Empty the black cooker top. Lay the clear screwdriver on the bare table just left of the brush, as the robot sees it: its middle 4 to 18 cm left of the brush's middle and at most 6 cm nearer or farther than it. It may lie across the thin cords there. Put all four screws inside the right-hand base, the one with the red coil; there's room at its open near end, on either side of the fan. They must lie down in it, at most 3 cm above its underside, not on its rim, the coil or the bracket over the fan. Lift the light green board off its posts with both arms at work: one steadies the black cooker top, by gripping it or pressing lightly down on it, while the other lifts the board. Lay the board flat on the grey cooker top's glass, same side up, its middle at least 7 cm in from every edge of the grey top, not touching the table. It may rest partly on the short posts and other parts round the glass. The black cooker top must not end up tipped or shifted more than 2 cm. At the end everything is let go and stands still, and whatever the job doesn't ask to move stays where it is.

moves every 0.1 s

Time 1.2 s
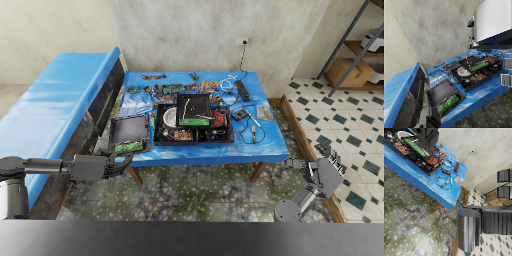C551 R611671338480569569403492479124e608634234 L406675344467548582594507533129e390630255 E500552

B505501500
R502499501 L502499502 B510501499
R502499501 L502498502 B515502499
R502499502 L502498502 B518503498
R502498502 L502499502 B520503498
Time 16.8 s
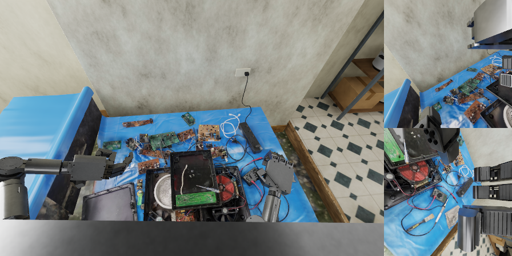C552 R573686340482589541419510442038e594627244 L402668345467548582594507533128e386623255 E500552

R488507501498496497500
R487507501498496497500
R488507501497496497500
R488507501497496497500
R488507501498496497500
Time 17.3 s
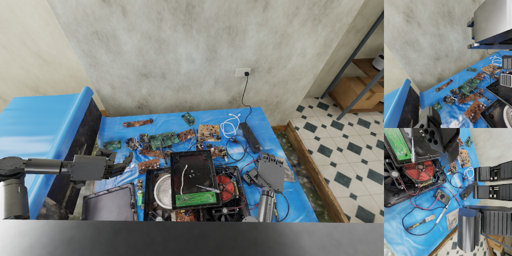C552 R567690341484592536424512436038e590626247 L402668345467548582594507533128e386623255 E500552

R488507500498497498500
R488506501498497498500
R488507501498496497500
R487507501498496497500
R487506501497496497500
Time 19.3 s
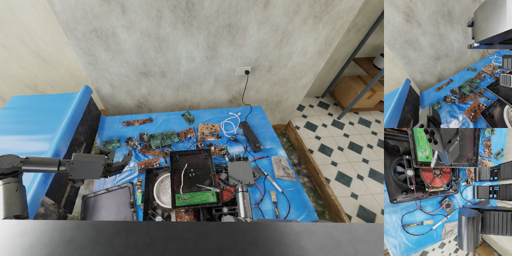C552 R544704342498599517447513416038e572620260 L404668347468548582594508532128e387625258 E500552

R487508501497496498500 L500498500
R488508501498496498500 L500497500
R490510500498496497500
R490510501498496497500
R489510501498496497500
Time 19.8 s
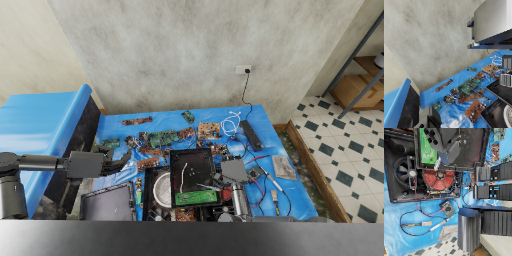C551 R539704344502599512453512412038e571618264 L405664349469548582594508532128e387625260 E500552

R489511501497496497500
R490511501497496497500e500509500
R490510501498496497500e501510499 L500498499
R492508500498497498500 L500498499
R494510500 L500498500
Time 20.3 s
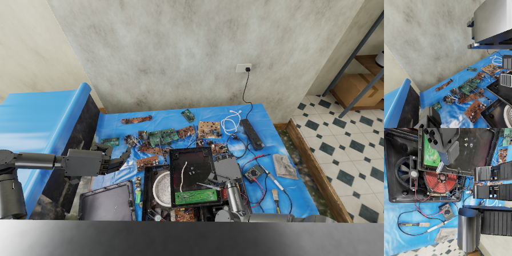C552 R535708345506599508460510409038e570620265 L406662350469548582595508532128e388627262 E500552

R493512500499499499500 L500497500
R492514501
R492513501 L500498500
R493514501499499499500 L500497500
R493513501 L500496499
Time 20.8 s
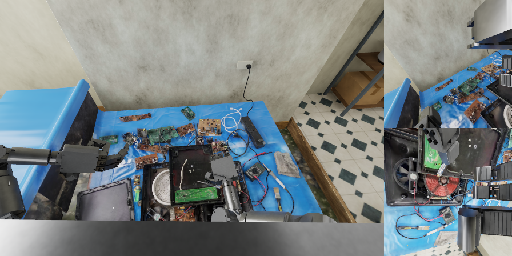C552 R530707345507599507462509408038e568619266 L404656348468548582594507533128e388627261 E500552

R494513501e500517497 L500495499
R495514500e501519496 L500495500
R495515501 L500495500
R496516500 L500495500
R496515501 L500495499
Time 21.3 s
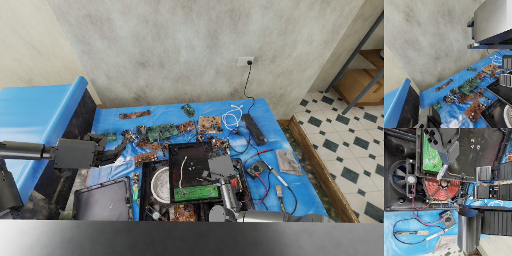C552 R532703346507599507462509408038e572616265 L409645349468548582594507533128e392624264 E500552

R496513501 L500494499
R496513500 L500494500
R497515500 L500494500
R498516501 L500495499
R498515501 L500495499
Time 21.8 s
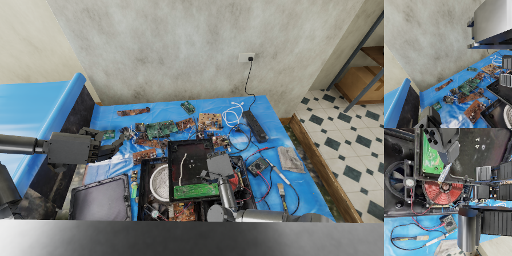C552 R526701343507599507463509408038e567615263 L404637345467548581594507533128e388622263 E500552

R497515501 L500495500
R497514501 L500494500
R498514501 L500494499
R498514500 L500494499
R497515500 L500495500
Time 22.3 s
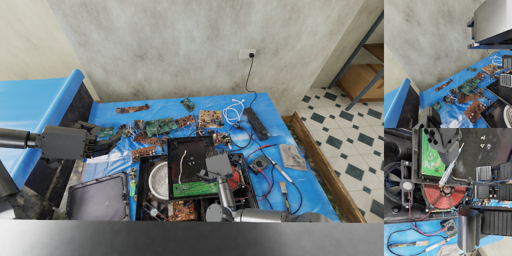C551 R526697347507599507462509408038e566611266 L406626350469548582595507532128e388617273 E500552

R497514501 L500495500
R498513501 L500495500
R498512501 L500494499
R498510500 L500494499
R498509500 L500495500
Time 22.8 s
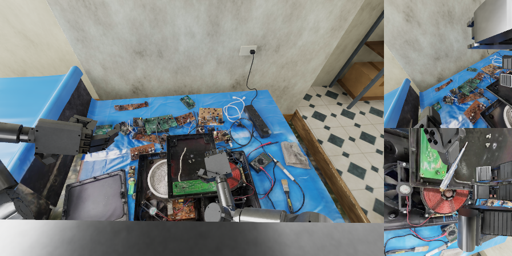C552 R524702345507599507462509408038e565617265 L405625347468548582594507533128e388620273 E500552

R499508500 L500495500
R499508500 L500496500
R498507501 L500496499
R499507501 L500496499
R499506500 L500497500
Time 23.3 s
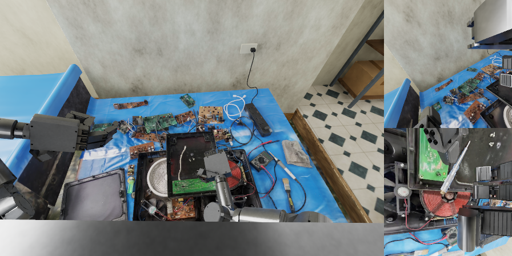C551 R522702347507599507462509408038e563617267 L404621350468548582594507532128e386619279 E500552

R499506500 L500497500
R499505500 L500497500
R499505500 L500498500
R499504500e501506498 L500498500
R499504500
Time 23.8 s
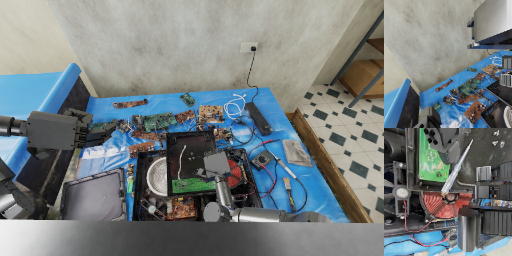C552 R523699346508599507462509408038e565614265 L405616348468548582594507533128e387616278 E500552

R499503501 L500498500
R500503500
R499503500
R499503500
R499504500
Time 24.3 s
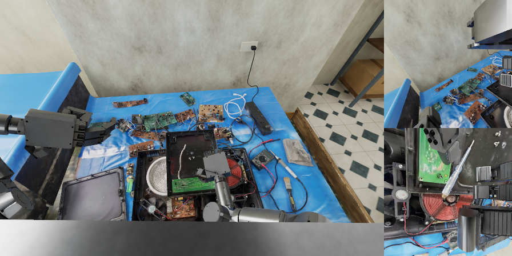C552 R523699345507600507462509408038e564614265 L405614348468548582594507533128e387615279 E500552

R500503501
R500503501
R499503500
R499503500
R499503500
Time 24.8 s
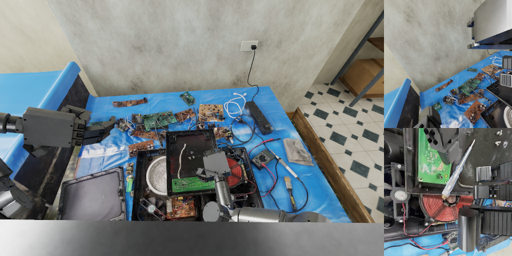C552 R523706346507599507464509407038e566621266 L406620346467548581594507534128e388621278 E500552

R500503500
hold
hold
hold
hold
hold
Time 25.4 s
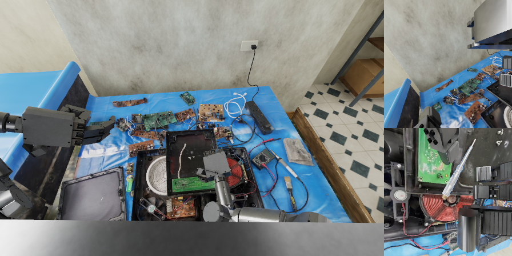C552 R523706346507599507464509407038e566621265 L406619346467548581594507534128e387621278 E500552

R501505501500500500489
R501508502500500500489
R501510501500500500505
R501509501
R502508501
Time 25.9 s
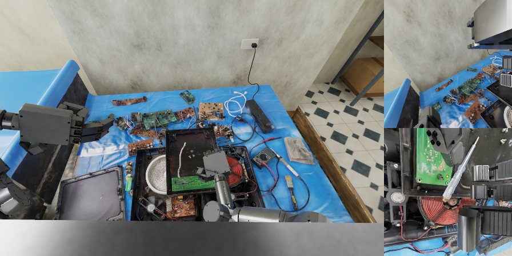C552 R525702343507600507461509408026e565617261 L407612346469548582595507532128e386616279 E500552

R501506501
R501506502 L500498500
R501506503 L500498500
R501505503 L500498500
R501504502 L499498500
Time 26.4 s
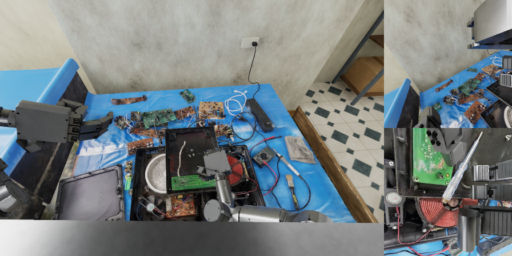C552 R525700347507600506463509408026e566615266 L407608348468548582594507533128e385612283 E500552

R501504502 L500498499
R500504502
R500503501
R501503501
R501503501
